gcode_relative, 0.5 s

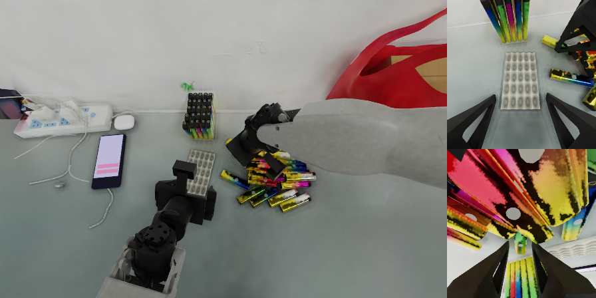R 528 5 20, 22 21 -95, -68 73 0, 41. L 425 129 20, 69 -15 -71, -22 -98 -1, 89. Camera 287 50 532, 43 0 -90, -1 -100 -1

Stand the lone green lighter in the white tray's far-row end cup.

T1 G91 G1 X1.9 Y0.5 Z-6.7 A0.0 B0.0 C0.0 S36.8
T2 G91 G1 X-0.3 Y-0.1 Z-9.1 A0.1 B0.0 C-0.4 S84.4
